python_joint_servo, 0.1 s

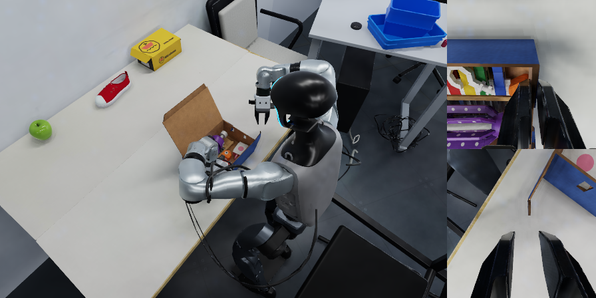R joints -78 -78 79 3 26 -16 79, 224 -172 86, -30 34 -89, 82 57 -5, 22. L joints -95 68 -96 -17 14 -30 -60, 226 128 63, -1 0 -100, -1 100 0, 5. Camera -145 516 958, 37 -46 -81, -78 -63 0
right.servo_j([-1.357, -1.358, 1.373, 0.050, 0.456, -0.280, 1.373])
right.gripper.move(0.022)
left.servo_j([-1.665, 1.194, -1.673, -0.289, 0.244, -0.524, -1.041])
left.gripper.move(0.005)

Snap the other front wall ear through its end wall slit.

right.servo_j([-1.358, -1.355, 1.364, 0.029, 0.430, -0.319, 1.345])
left.gripper.move(0.001)
